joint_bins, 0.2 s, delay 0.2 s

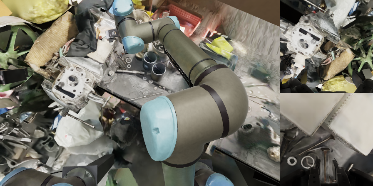R joints 105 -51 78 -121 -90 98, 668 43 47, 5 1 -100, 99 14 6, 26. L joints 73 -127 111 -103 -82 -16, 372 336 426, 49 0 -87, -2 100 -1, 87. Camera 194 15 815, 28 -4 -96, -4 -100 3

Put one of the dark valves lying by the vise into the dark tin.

128 130 129 124 128 128 77 128 128 128 128 128 128 255
